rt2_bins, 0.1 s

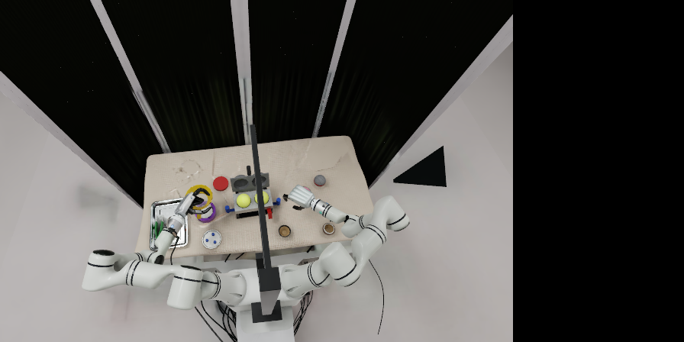R 367 -164 125, -3 47 -88, 64 68 35, 37, tips -17 87 123, -34 118 149, -43 76 115, -55 77 96, -72 81 90. L 357 198 258, 12 -98 -15, 98 9 19, 48, tips 12 82 127, 31 121 154, 28 82 89, 43 83 79, 60 85 70. Camera -151 24 1340, 51 -3 -86, -9 -100 -2

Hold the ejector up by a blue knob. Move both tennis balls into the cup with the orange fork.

0 136 129 123 135 145 126 173 128 128 128 128 128 128 128 128 128 128 128 128 128 128 128 128 131 127 130 128 128 169 128 128 128 128 128 128 128 128 128 128 128 128 128 128 128
